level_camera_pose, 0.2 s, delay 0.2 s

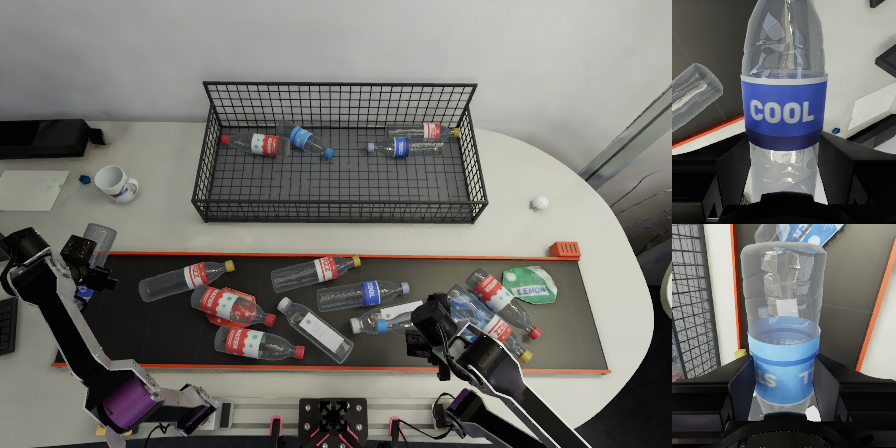R 209 827 174, -2 89 46, 5 46 -88, 47. L -551 817 289, -31 87 39, -90 -40 18, 48. Camera 1048, 1 90 45, 100 -1 0
R552707294498589546505546412047 L362704322469587539410460518048

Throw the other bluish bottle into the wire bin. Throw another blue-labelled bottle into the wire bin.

R555690299498572569504569428000 L380688323462568562424438522004
